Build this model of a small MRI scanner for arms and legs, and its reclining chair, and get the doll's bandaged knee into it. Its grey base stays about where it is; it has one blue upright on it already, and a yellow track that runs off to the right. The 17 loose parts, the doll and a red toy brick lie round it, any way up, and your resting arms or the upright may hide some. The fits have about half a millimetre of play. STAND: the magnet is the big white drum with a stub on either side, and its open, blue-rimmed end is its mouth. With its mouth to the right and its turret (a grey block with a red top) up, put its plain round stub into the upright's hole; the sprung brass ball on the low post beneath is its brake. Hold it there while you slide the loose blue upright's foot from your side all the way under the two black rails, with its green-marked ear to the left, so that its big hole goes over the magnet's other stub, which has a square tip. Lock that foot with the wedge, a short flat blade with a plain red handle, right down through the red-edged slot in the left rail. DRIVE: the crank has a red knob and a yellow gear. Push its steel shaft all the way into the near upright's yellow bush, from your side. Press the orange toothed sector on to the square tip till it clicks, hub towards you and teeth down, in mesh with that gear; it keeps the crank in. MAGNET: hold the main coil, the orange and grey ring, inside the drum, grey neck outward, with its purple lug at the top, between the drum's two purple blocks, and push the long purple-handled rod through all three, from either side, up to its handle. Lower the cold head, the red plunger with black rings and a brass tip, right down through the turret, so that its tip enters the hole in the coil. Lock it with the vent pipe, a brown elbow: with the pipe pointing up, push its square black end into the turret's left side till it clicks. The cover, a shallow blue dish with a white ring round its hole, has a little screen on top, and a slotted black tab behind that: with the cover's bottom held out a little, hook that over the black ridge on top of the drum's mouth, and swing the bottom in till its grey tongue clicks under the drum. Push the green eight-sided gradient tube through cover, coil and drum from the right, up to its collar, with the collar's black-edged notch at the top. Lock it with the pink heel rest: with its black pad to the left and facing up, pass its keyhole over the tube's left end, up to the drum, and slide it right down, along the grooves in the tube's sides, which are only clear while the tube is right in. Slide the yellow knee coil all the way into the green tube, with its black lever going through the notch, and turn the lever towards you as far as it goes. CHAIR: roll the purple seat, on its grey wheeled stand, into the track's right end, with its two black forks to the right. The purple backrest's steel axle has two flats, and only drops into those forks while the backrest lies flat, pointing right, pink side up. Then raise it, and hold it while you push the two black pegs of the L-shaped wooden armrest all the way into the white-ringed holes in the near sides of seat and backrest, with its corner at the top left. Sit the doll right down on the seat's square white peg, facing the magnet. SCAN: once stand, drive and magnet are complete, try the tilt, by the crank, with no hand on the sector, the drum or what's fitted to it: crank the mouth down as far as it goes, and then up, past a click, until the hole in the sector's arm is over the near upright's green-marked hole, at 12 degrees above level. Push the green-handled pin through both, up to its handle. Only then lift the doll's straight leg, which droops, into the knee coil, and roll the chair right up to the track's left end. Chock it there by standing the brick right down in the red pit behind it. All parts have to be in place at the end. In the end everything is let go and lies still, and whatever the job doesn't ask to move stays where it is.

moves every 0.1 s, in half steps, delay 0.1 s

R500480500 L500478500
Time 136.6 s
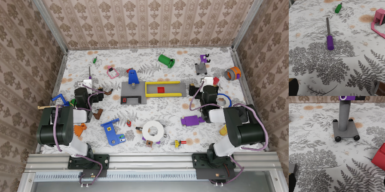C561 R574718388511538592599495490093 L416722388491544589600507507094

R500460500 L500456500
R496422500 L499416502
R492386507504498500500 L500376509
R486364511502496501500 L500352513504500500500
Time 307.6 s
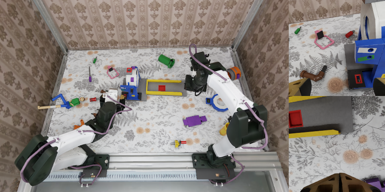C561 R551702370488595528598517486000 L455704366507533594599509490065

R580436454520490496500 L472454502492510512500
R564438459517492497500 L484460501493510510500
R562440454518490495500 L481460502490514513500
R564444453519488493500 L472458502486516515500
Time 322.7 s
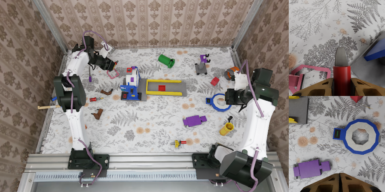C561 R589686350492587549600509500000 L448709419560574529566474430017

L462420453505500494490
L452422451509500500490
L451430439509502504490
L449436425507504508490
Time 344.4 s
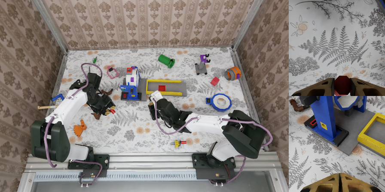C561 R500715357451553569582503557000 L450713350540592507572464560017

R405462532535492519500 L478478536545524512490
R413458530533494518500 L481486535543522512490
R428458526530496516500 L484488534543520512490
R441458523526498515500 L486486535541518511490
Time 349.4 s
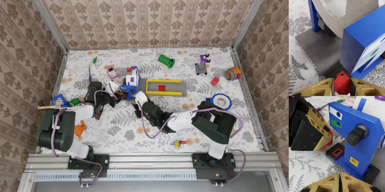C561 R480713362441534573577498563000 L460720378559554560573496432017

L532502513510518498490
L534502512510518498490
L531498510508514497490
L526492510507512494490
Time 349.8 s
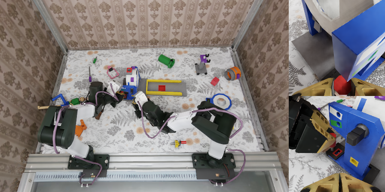C561 R480713362441534573577498563000 L462721379561553559570499429017

L522492510504510495490
L521494508503510495490
L519496507503510495490
L519496507503510495490
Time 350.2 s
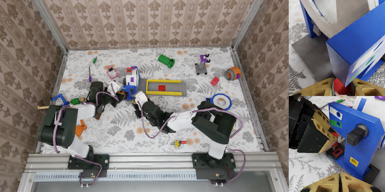C561 R480713362441534573577498563000 L463721379561552560570500428017

L517494506502508496490
L513492506502506496490
L507492503
hold
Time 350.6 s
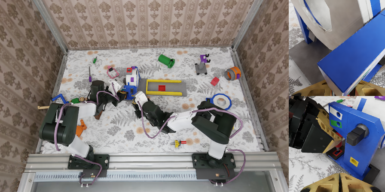C561 R480713362441534573577498563000 L465720380565550558567499426017

L499504497
L498504499
L498504499
L498504499
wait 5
L497506501
L496510505500500500490
L496508503500506500490
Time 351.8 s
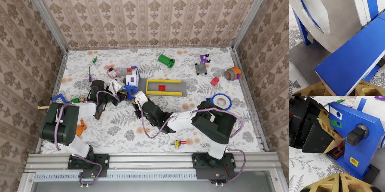C561 R480713362441534573577498563000 L465720380565550557566499425017

L498502504502512501490
L501494503504518500490
L496494503503520499490
L495500497498520499490
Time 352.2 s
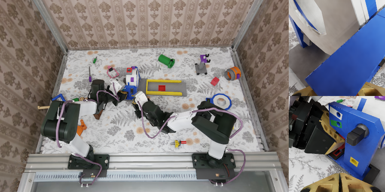C561 R480713361441534573577498563000 L466721381568549554562500421017

L495504491496522500490
L498504490496522500490
L496504489496522500490
L496504489496522500490
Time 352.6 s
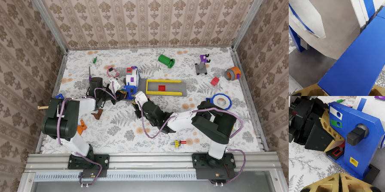C561 R480713361441534573577498563000 L466720381573549547554501416017

L496504489496522500490
L496504489494522499490
L494504490494522499490
L494504490494522499490
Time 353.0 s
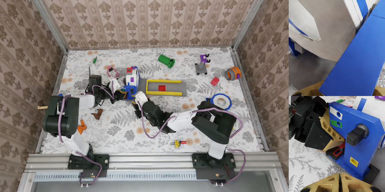C561 R480713361441534573577498563000 L466720381578549540545501411017

L494504490494522499490
L492504489494520499490
L492504489496520500490
L492502489496520500490
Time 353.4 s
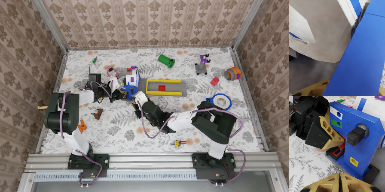C561 R480713361441534573577498563000 L467721381582549531534501406017

L490502489493518501490
L490502489493518501490
L490502489492516498490
L490502489492516498490
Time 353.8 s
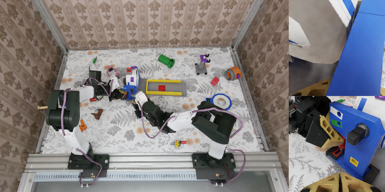C561 R480713361441534573577498563000 L467721381584550523525502403017

L488502488492516498490
L488502488492516498490
L488502488492516498490
L488502488492514498490
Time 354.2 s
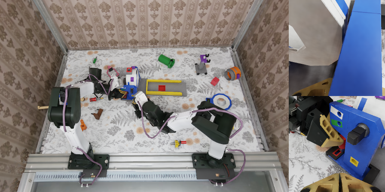C561 R480713361441534573577498563000 L467721381585550514515502401017

L486500487492514498490
L486500487492512498490
L486500487490512498490
L486500487490512498490
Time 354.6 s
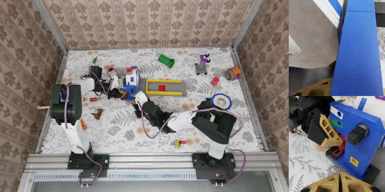C561 R480713361441534573577498563000 L467721381586551508508503400017

L485500489488512497490
L485500489488510497490
L485498489490508498490
L485498490490506498490
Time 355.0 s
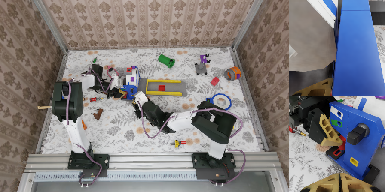C561 R480713361441534573577498563000 L467721380586550501500502400017

L485498490490504498490
L485498490490504498490
L484498492490504498490
L484498492487504498490
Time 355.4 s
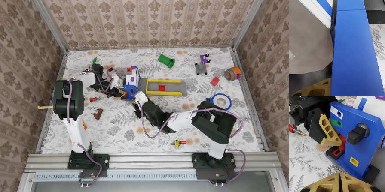C561 R480713361441534573577498563000 L467721380586551498495504400017

L485498490487504498490
L484498492487502498490
L484498492490500498490
L486498493490498498490
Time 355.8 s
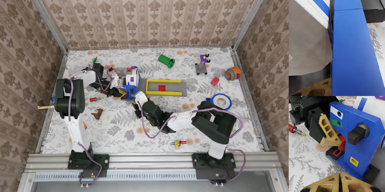C561 R480713361441534573577498563000 L467721380586551494491503400017

L486498493488496497490
L486498493487496498490
L488498492487496498490
L493496492490498498490
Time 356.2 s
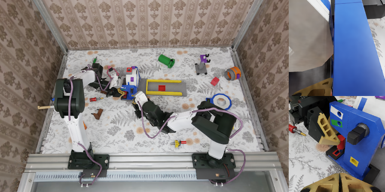C561 R480713361441534573577498563000 L465721381586551494492503400016

L502498486490500498490
L508500484492502498490
L509500486495502497490
L507500490
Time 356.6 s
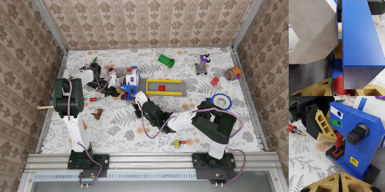C561 R480713361441534573577498563000 L464721381586551494493500400016

L506500492
L503502495
L503502495
L503504495
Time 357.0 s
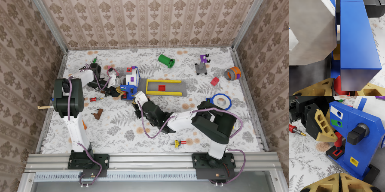C561 R480713361441534573577498563000 L464720380587550494493500400016

L503504495
L503504495
L502502496
hold
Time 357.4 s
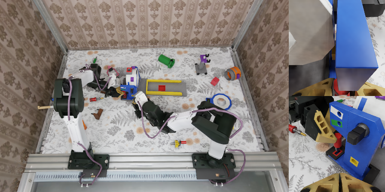C561 R480713361441534573577498563000 L464721380587550494493499400016

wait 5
L501500503
L504502502501502503490
L504504502
L503504504
L498504504
L497504505
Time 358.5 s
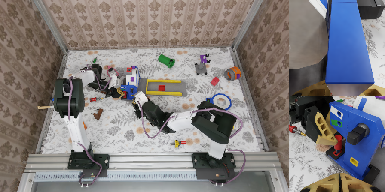C561 R480713361441534573577498563000 L465721379587550492492498400016

L497504505
L497504505
L497504505
L497504505
L497504505
L497502505
L497500505
L497498505
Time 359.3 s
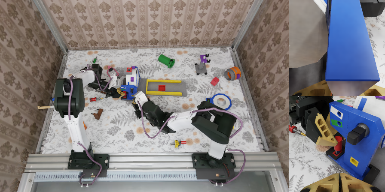C561 R480713361441534573577498563000 L465722379586550492492498400016

L498500504
hold
hold
hold
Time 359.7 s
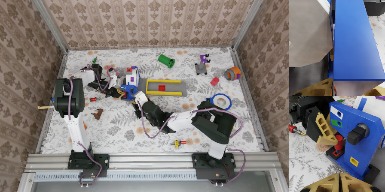C561 R480713361441534573577498563000 L465722380586550493492499400016

hold
L497498501
hold
L497498501499500502490
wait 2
L498504495
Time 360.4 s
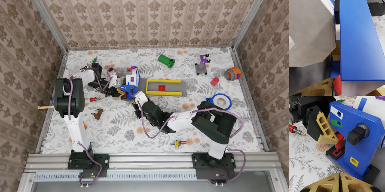C561 R480713361441534573577498563000 L465721380586551493492500400016

L498506495
L498510495
L498512495
L500512496
L500508496
L500506496
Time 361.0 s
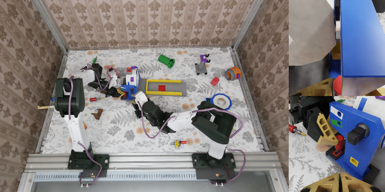C561 R480713361441534573577498563000 L465722380586551493492499400016

L497506496
L497506496
L500506496
L500506496
L500506496
L500506496
L500506496
L500506496
L500506496
L500506496
L501504498
L502502496
